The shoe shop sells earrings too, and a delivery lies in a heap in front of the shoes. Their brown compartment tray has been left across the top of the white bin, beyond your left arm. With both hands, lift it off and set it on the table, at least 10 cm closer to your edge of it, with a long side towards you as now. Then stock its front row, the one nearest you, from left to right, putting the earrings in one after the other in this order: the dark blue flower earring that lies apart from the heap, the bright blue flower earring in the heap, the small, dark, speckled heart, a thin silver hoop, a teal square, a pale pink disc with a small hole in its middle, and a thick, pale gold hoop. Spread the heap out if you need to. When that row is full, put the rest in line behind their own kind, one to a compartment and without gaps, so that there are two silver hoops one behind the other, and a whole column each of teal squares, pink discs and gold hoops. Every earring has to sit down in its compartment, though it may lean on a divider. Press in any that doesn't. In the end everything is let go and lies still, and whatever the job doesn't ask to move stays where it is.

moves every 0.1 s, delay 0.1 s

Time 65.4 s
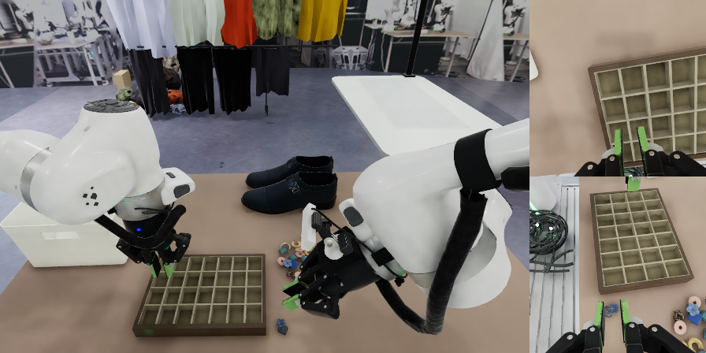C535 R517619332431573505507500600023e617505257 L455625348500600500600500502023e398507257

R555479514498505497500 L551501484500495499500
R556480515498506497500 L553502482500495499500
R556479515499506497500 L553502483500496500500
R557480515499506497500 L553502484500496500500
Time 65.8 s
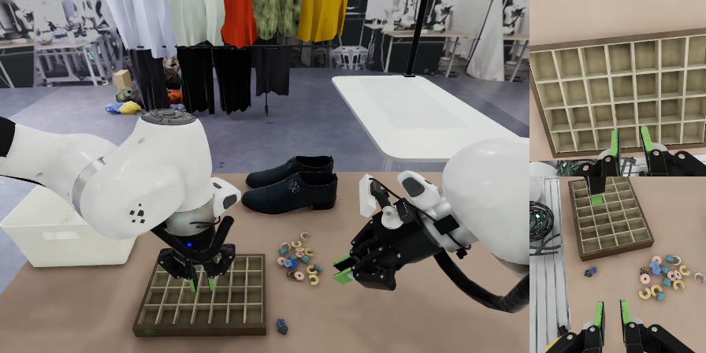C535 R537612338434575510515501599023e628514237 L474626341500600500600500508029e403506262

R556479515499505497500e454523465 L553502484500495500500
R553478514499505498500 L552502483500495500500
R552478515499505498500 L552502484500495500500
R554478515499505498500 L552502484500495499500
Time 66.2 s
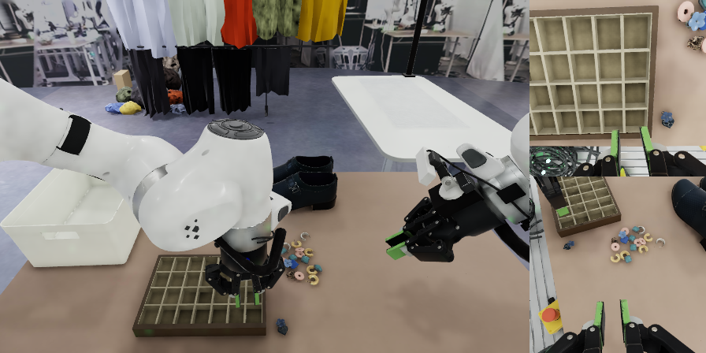C535 R564603346440578516526500596023e608524219 L498627333500600500599500516029e412505273

R549479514499505498500 L540511487500496499500
R544482513499505498500 L527520492500496500500
R532486510499505497500 L512522498500495500500
R525489507499505498500 L506516500500495500500
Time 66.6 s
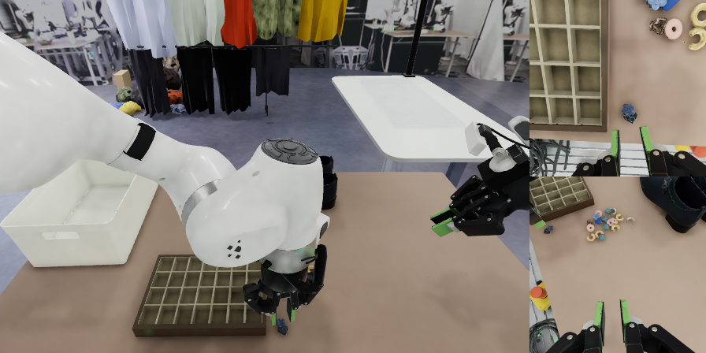C535 R585595352445581520535500594023e600522221 L512632329500600500598500522029e419507283

R511494503500503499500 L500506501
R502497500
R497499499
R498499500
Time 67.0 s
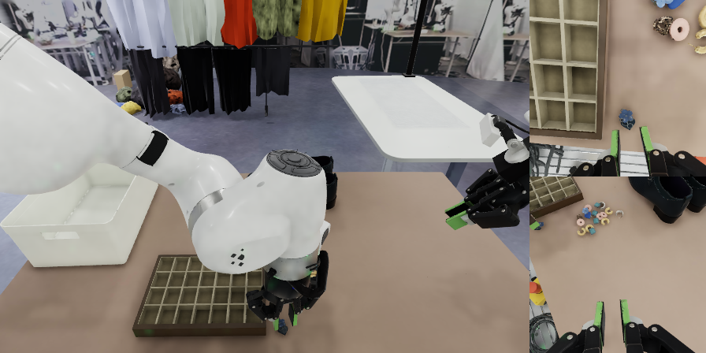C535 R589594353447582522539500592023e598522223 L513635329500600500597500525029e421507286

R498499500
R498498500
R498498500
hold
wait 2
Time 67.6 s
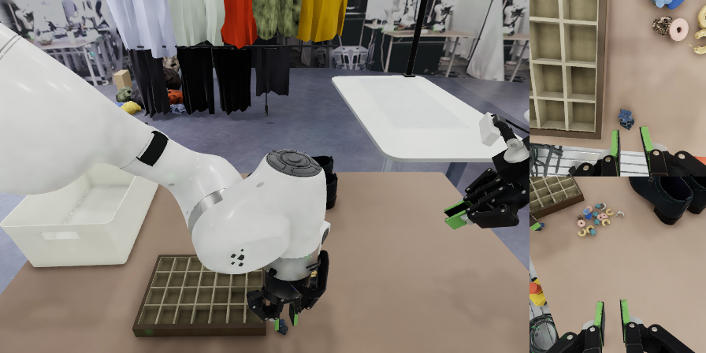C535 R589593353447582522539500592023e599522222 L513635329500600500597500525029e421507286

L500498500500510500511
L500497500500520500511
L500495501500533500508
L499493500499543500500
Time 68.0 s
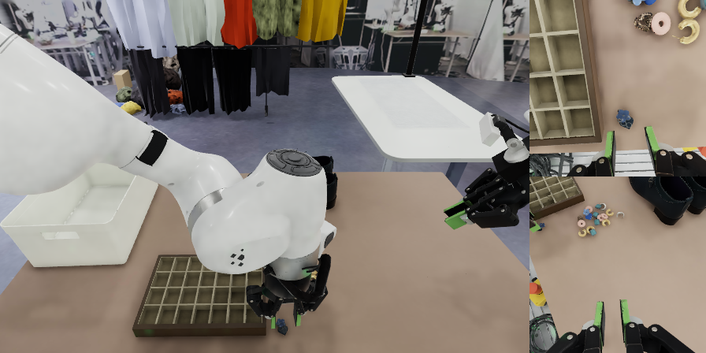C535 R589593353447582522539500592023e599522222 L513634329500600500600500503040e421507286

L499491501499545500500
L498490502499545500500
L498491502500545500500
L497493502499546500500
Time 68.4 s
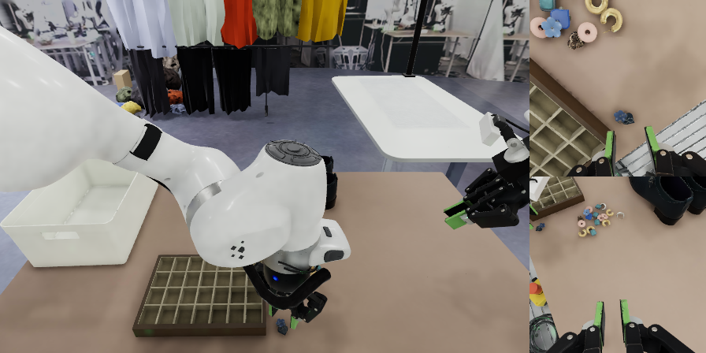C535 R589593353447582522539500592023e599522222 L513631329500600500579500439040e419507284

L497496503499545500500
L497499503499545500500
L498500502500526500500
L499500500500506500500
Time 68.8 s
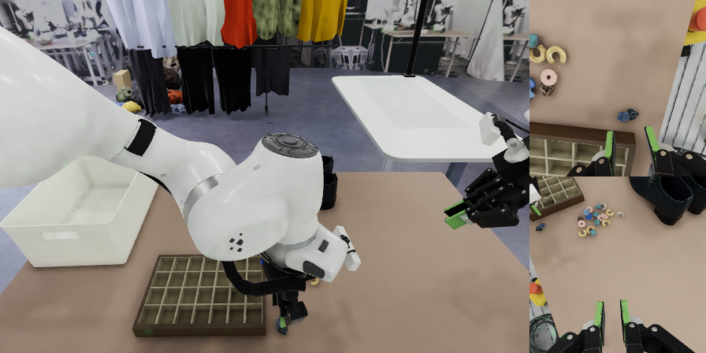C535 R589593353447582522539500592023e599522222 L512630330500600499527499404040e419507283

hold
hold
hold
hold
L500503500500498501500
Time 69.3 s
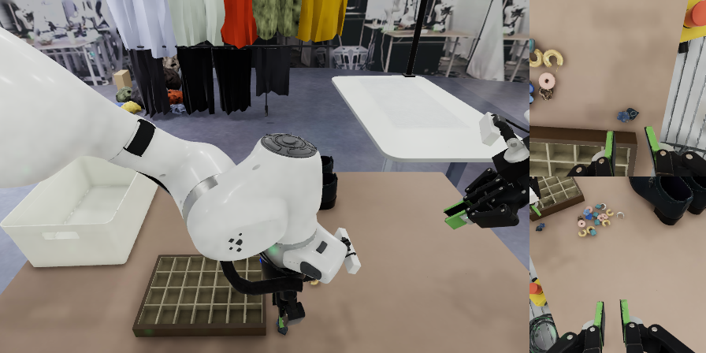C535 R589593353447582522539500592023e599522222 L512630330500600499525499403040e419507283

L500506500500495500500
L501508500500495500500
L502509501500496500500
L501508501500496500500
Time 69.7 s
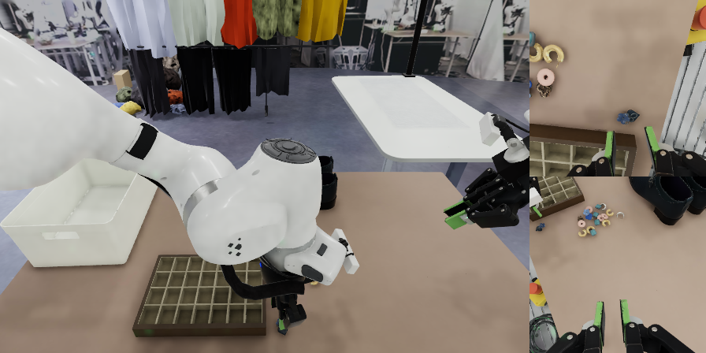C535 R589593353447582522539500592023e599522222 L511632330500600500531500405040e419507284

L502508501500495500500
L501508501500495500500
L501506501500497500500
L502506501
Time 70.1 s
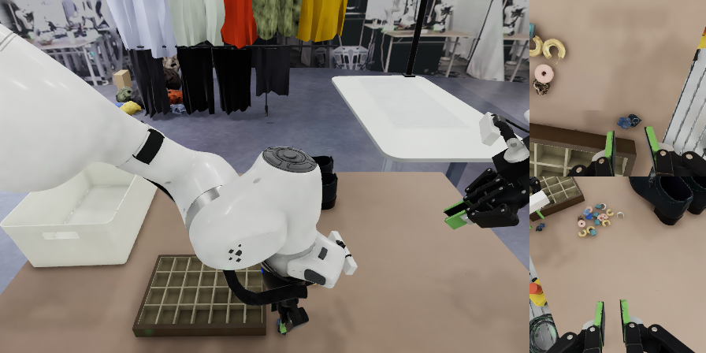C535 R589593353447582522539500592023e599522222 L511635330499600500537500407040e420507286

L501507501
L501508500
L501507500
L501506501
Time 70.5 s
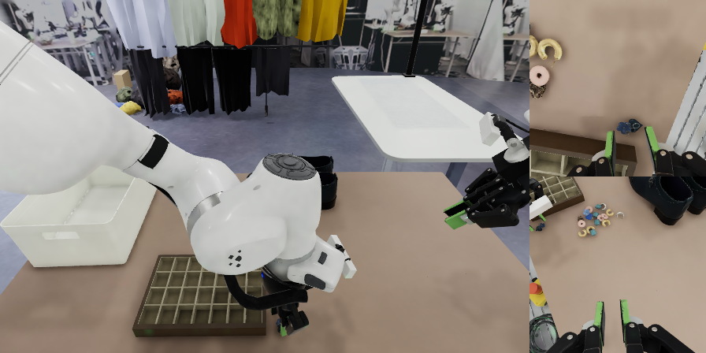C535 R589593353447582522539500592023e599522222 L512637330500600500537500407040e421508288

L501506501
L501507501
L500505501
L500504501
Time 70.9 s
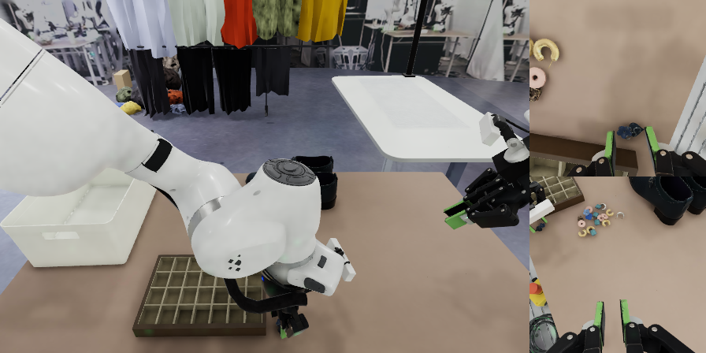C535 R589593353447582522539500592023e599522222 L512639330500600500537500407040e422508289

L501504500
L501504500
L501504500
L501503501
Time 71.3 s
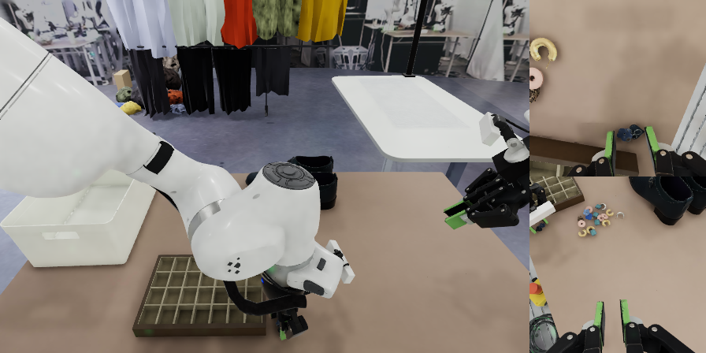C535 R589593353447582522539500592023e599522222 L512641330500600500537500407040e423509290

L501503501
L501503501
L501503500
L501504500
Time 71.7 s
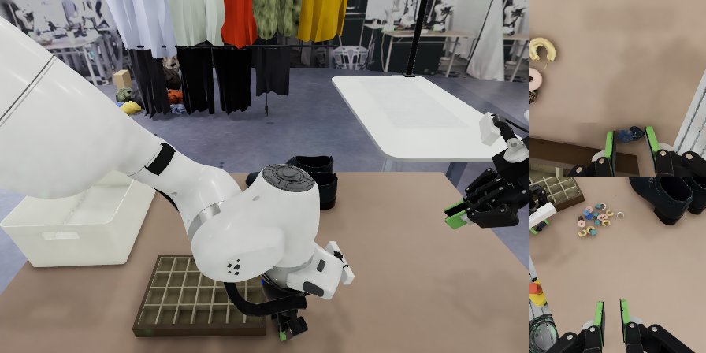C535 R589593353447582522539500592023e599522222 L512642330500600500537500407040e423509291

L501504501
L501504501
L501502501
hold
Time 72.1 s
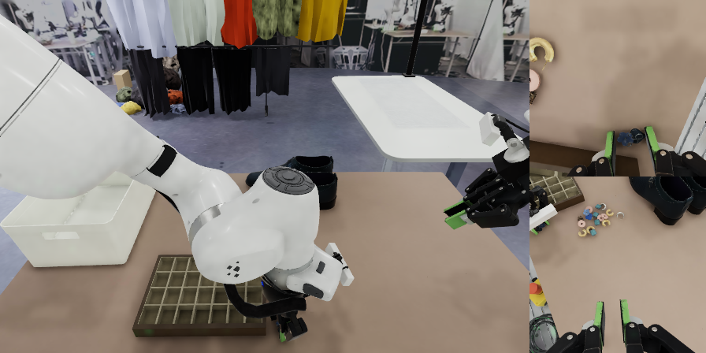C535 R589593353447582522539500592023e599522222 L512643331500600500537500407040e423509292

hold
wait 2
L501502500500500500460
L500502500500500500460
L500502499499500500463
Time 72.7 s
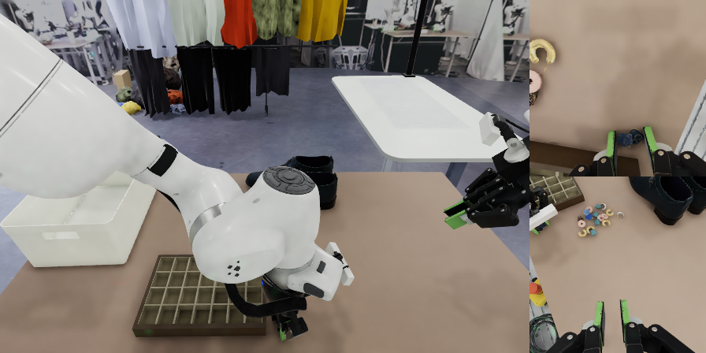C535 R589593353447582522539500592023e599522222 L512643331500600500537500407037e423509292

L500502498499500500466
L500498498499500500466
L500494498499500500466
L500481498
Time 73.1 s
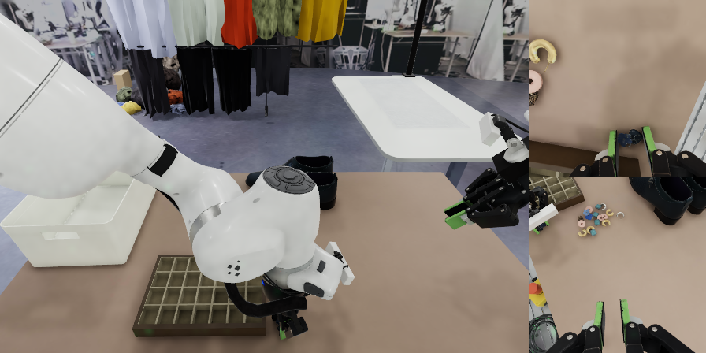C535 R589593353447582522539500592023e599522222 L512642331500600500538500407034e423509291

L499468499
L499466498
L499473498
L500488498
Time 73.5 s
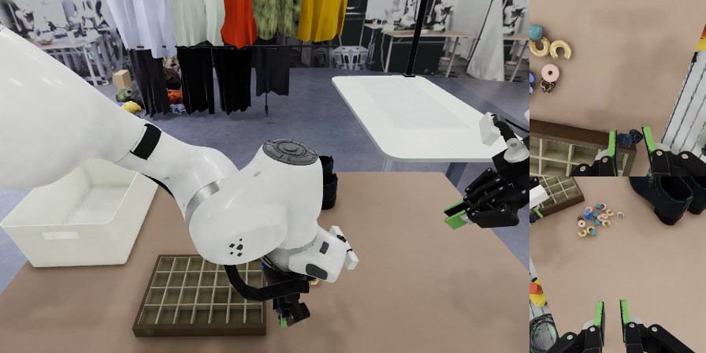C535 R589593353447582522539500592023e599522222 L512631331500600500538500407034e420507285

L499496499
hold
hold
hold
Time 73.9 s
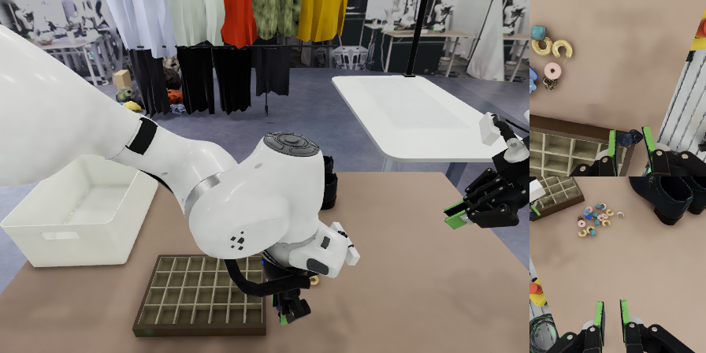C535 R589593353447582522539500592023e599522222 L512630331500600499538500407034e419507283

hold
L488499500500508500490
L476499501500516500490
L459499501500519500490
L453499501500519499490
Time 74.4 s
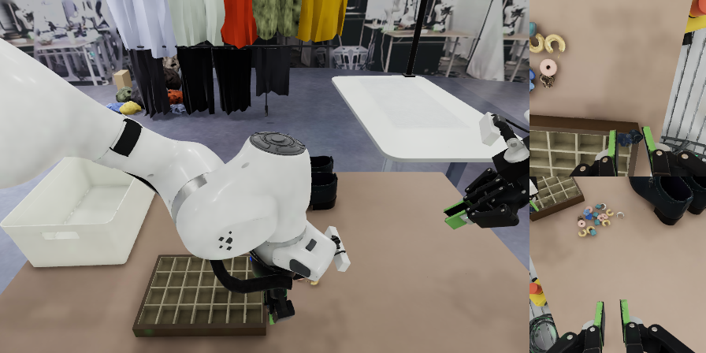C535 R589593353447582522539500592023e599522222 L505630331499600499522500403034e415506279

L444499501500518499490
L440499501500518499490
L437499501500519500490
L438499500500519500490
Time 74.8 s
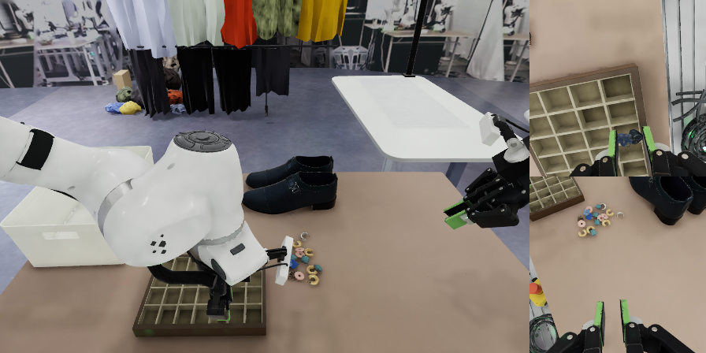C535 R589593353447582522539500592023e599522222 L482629332499600500494500400034e403506265

L439499501500519500490
L439499501500519500490
L449502501500518500490
L458503501500518500490
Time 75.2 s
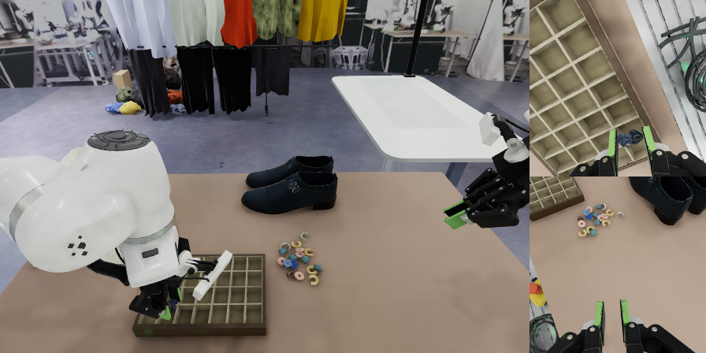C535 R589593353447582522539500592023e599522222 L457629333499600500466500406034e389509252

L476509500500514500490
L488513500499510500490
L498512501500505500490
L500507501
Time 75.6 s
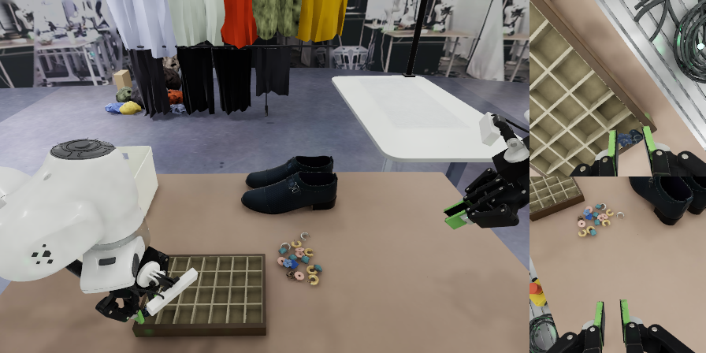C535 R589593353447582522539500592023e599522222 L448632332500600500450500413034e384512248

hold
hold
hold
hold
L500500500500500500514
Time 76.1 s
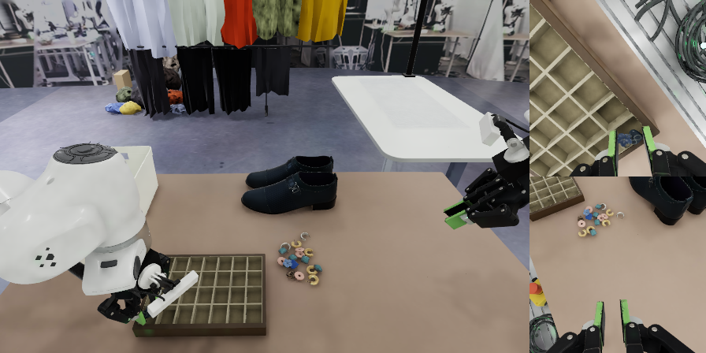C535 R589593353447582522539500592023e599522222 L448634333500600500449500414034e385511250

L500500500500500500508
L500499500500500500508
L500498500
L504490502500501500500
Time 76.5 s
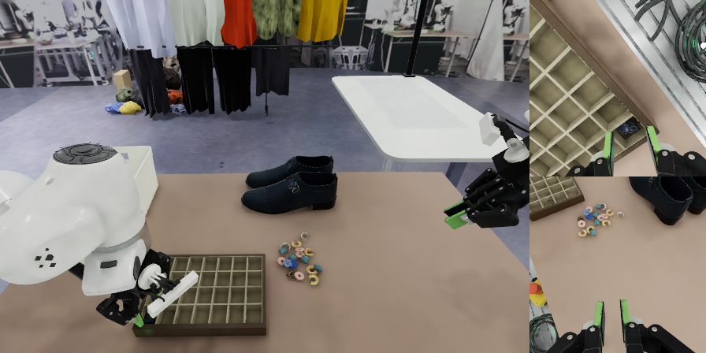C535 R589593353447582522539500592023e599522222 L448634333500600500449500414043e385511249

L508483504500502500500
L523486511499507500500
L535495516499511501500
L550503524499512501500
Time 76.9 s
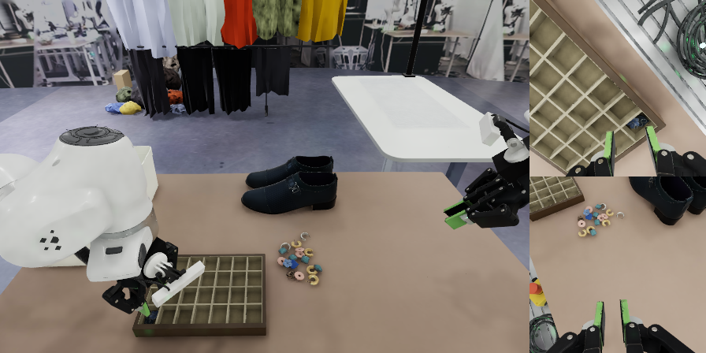C535 R589593353447582522539500592023e599522222 L452628335500600501445501416042e384511250

L557502528500512500500
L558500528500512500500
L556501526500512500500
L557502527500512500500
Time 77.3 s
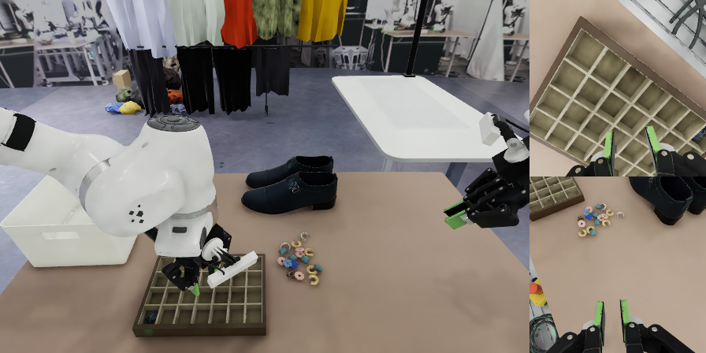C535 R589593353447582522539500592023e599522222 L477629346500600500429500429042e402505274

L557502528499512500500
L557501528499512501500
L557501527499512501500
L551501524500512500500
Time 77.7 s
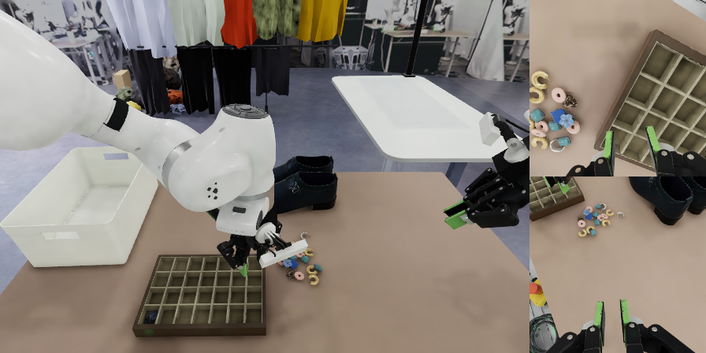C535 R589593353447582522539500592023e599522222 L500630357500600500418500443042e418508291

L545502521500512500500
L534501516499512500500
L528501512499512501500
L513501507499507500500
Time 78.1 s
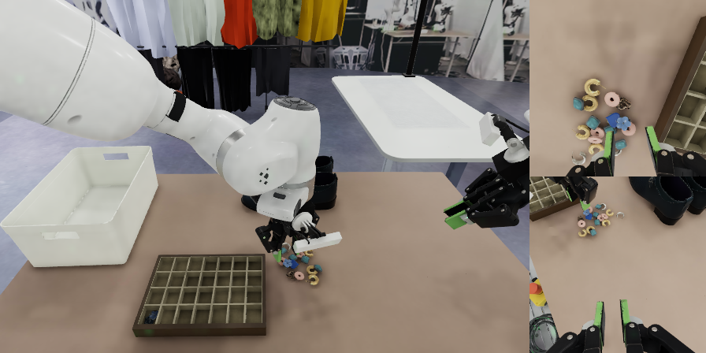C535 R589593353447582522539500592023e599522222 L517630365500600500409500459042e428513301

L504501502
hold
hold
L501501499
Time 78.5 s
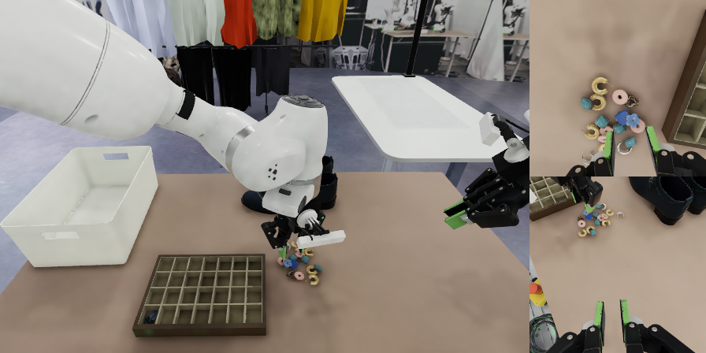C535 R589593353447582522539500592023e599522222 L519630366499600500407499462042e430515303

hold
hold
hold
L501511500
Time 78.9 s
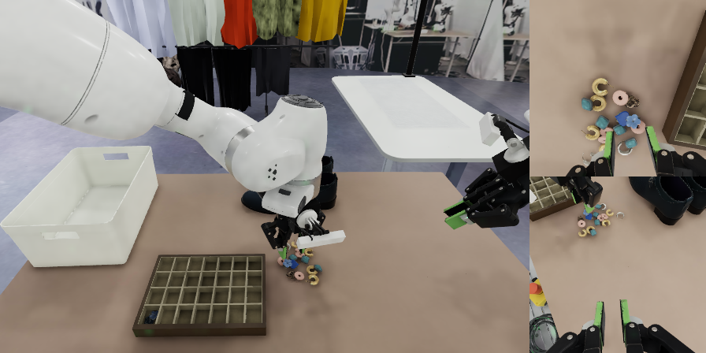C535 R589593353447582522539500592023e599522222 L519630366500600500407500463042e430515303

L500522500
L500527501
L500523502
L500512501
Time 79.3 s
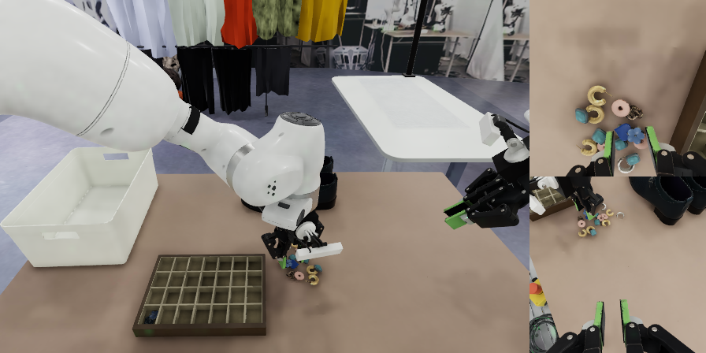C535 R589593353447582522539500592023e599522222 L519638366500600499407500463042e433517305

L500508501
L499503501
hold
L499501501501500501460
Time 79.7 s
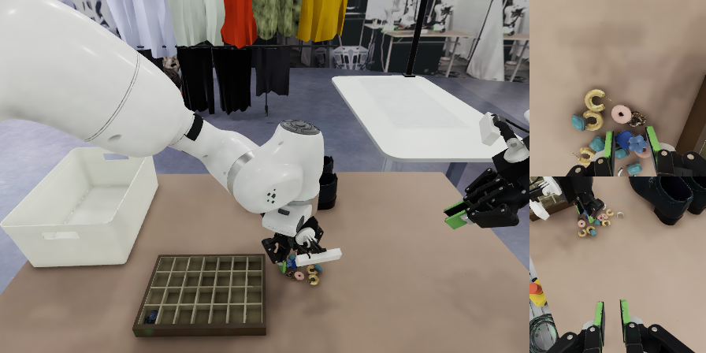C535 R589593353447582522539500592023e599522222 L519641366500600499407500463042e434518307

L500501501501500501460
L500501500501500501461
L500501500500500500464
L500497500500500500464
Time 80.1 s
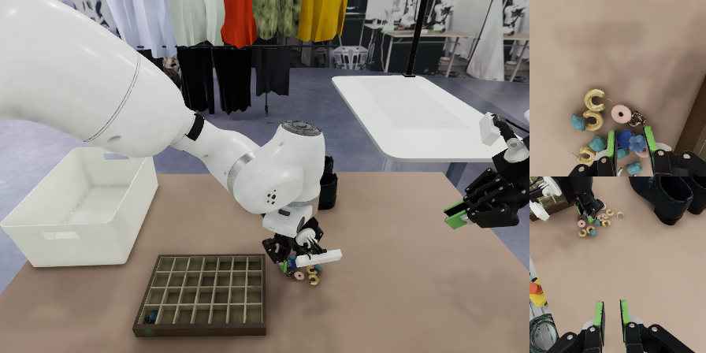C535 R589593353447582522539500592023e599522222 L519641366499600500407500463036e434518306

L500494500500500500464
L500482500
L499471500
L499470499
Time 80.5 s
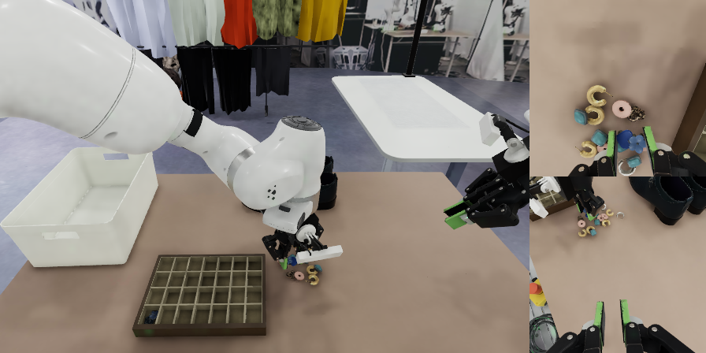C535 R589593353447582522539500592023e599522222 L519639367500600500407500463036e433517306

L500477498
L501490498
L500496499
hold
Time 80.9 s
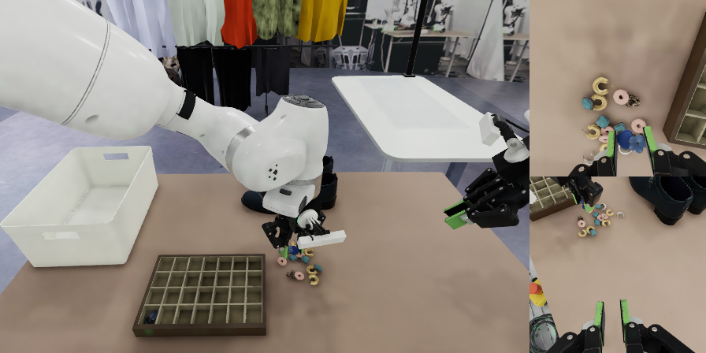C535 R589593353447582522539500592023e599522222 L519630367499600500407500463036e430515303

hold
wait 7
L489500494500482500490
L477500488500464500490
L462499481501459500490
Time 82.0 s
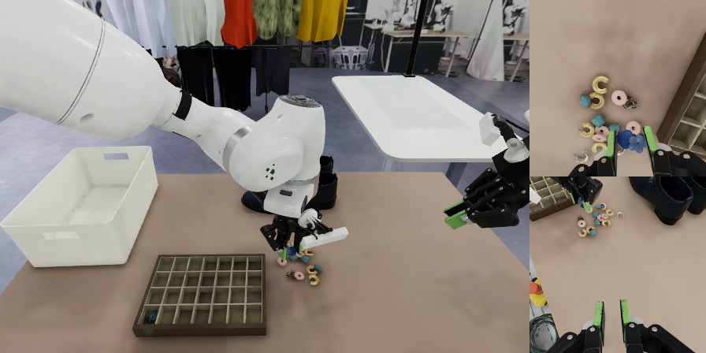C535 R589593353447582522539500592023e599522222 L516630365499600499416499446036e428513301

L456499476501459500490
L446500472501459500490
L442500470501459500490
L439500469501459499490
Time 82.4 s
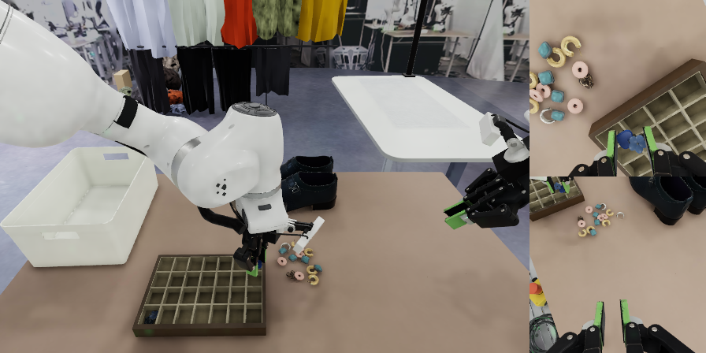C535 R589593353447582522539500592023e599522222 L499629356499600499457499410036e418508291

L440499469501460499490
L442499469501460500490
L443499470501459500490
L452501475501459500490
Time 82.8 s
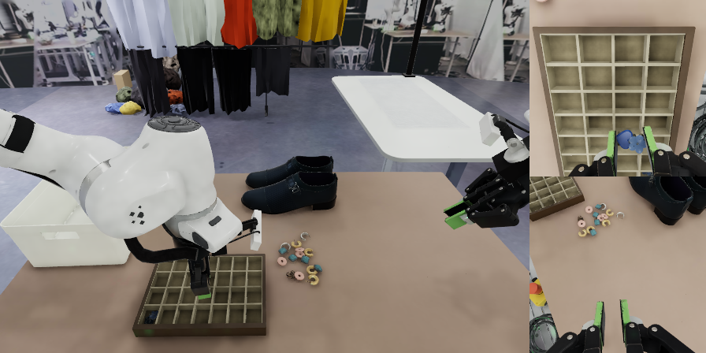C535 R589593353447582522539500592023e599522222 L474629343499600499518499402036e400505271

L460503479501460500490
L479509488500470500490
L491514494500479500490
L500512499500490500490
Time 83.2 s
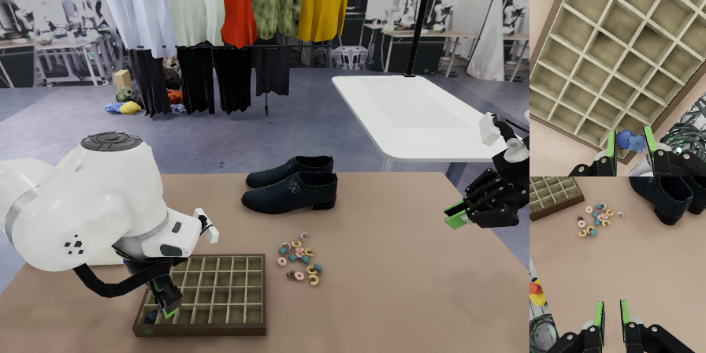C535 R589593353447582522539500592023e599522222 L456631334500600499567500426036e390509253

L501507501
L502500501
hold
hold
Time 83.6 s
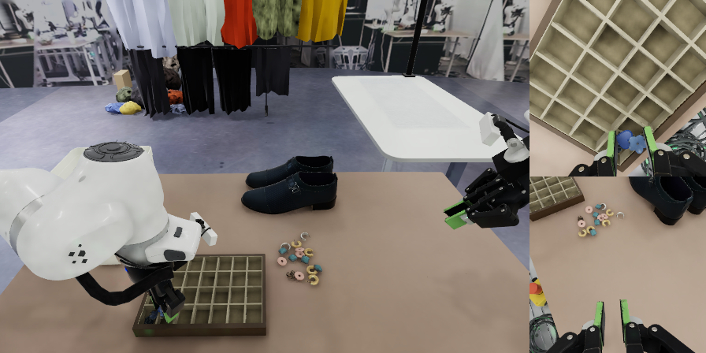C535 R589593353447582522539500592023e599522222 L456634334500600499574500432036e392508254

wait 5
L502500501
L502500501
hold
hold
L500500500500500500514
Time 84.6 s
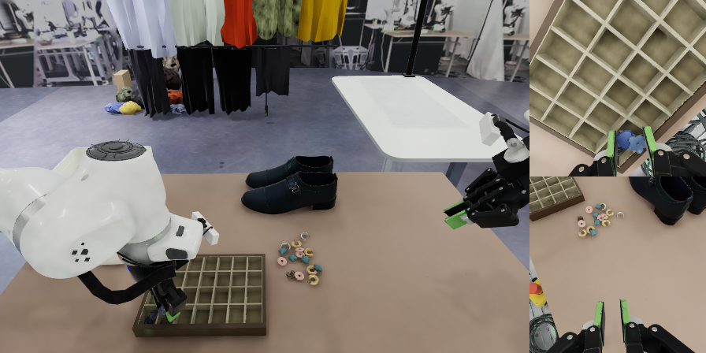C535 R589593353447582522539500592023e599522222 L457634334500600499574500432036e393508255

L500499500500500500506
L500499500500500500506
L500498500
L504491501500502500500
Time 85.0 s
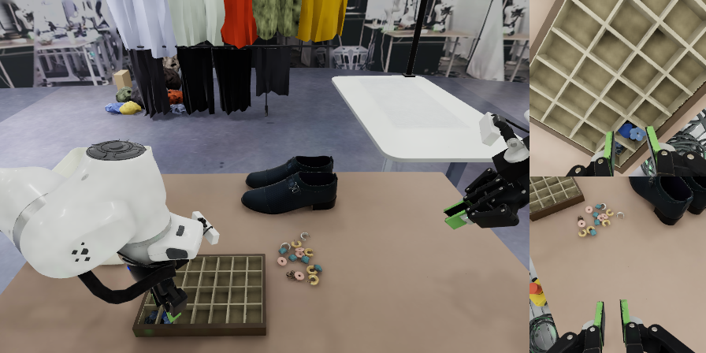C535 R589593353447582522539500592023e599522222 L457634334500600499573500432042e393508255

L508483503500504500500
L523485510500511500500
L535494515500516500500
L551502522499517500483
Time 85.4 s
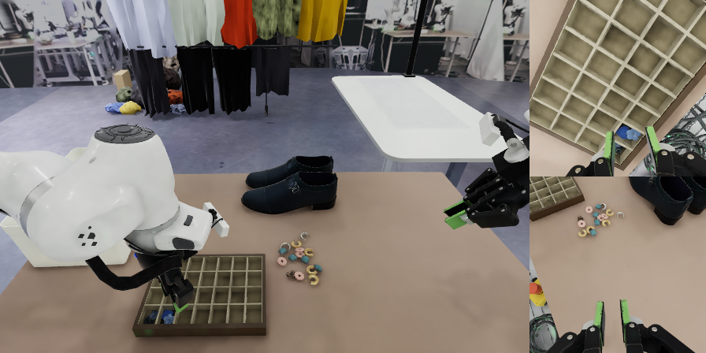C535 R589593353447582522539500592023e599522222 L463629337500600500565500424042e394507258

L556503525499517501483
L558500526500518501486
L557500525500518500500
L557500525500517500500
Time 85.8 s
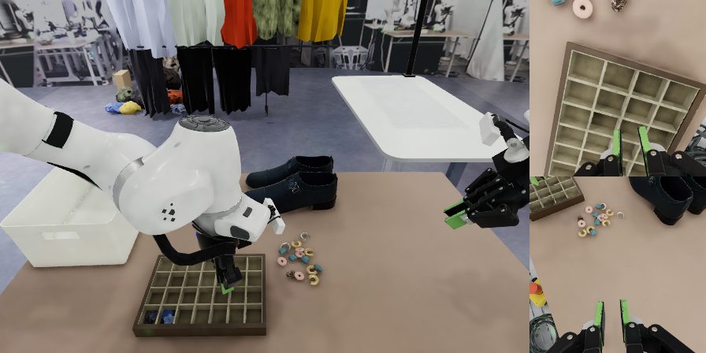C535 R589593353447582522539500592023e599522222 L487630347500600500543500410024e409505278

L557501526500517501500
L552501523500518501500
L546500521499518501500
L533499516499517500500
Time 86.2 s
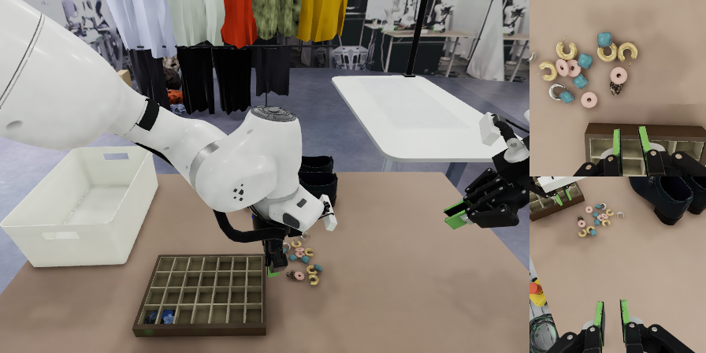C535 R589593353447582522539500592023e599522222 L509630356500600500517500402025e422510295

L527498512500517500500
L512499505500510500500
L502499501
L498499500
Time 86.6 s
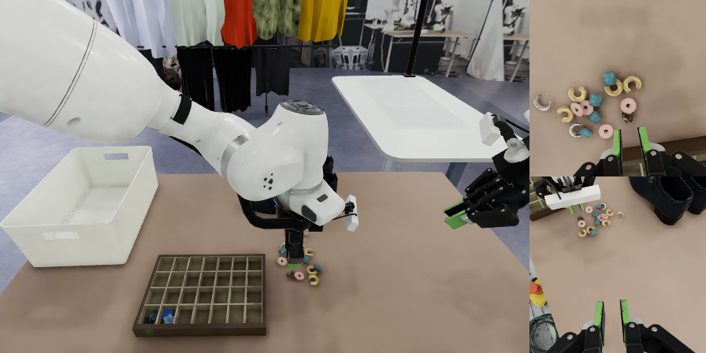C535 R589593353447582522539500592023e599522222 L518630360500600500499500400025e428513301

hold
hold
L499510500500508500500
L499522501500515500500
L501527502500509500500
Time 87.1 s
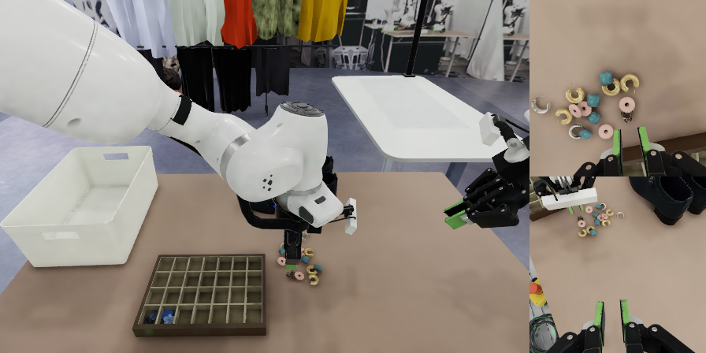C535 R589593353447582522539500592023e599522222 L518631360499600500494500400025e428513301

L502524502
L501512501
L501508500
L500504501
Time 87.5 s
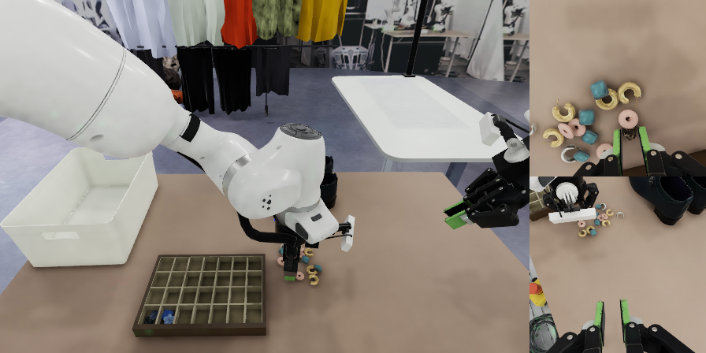C535 R589593353447582522539500592023e599522222 L518641361499600499486499401025e431516305

L501503501
L501501501500500500475
L501501501500500500475
L501501501500500500478
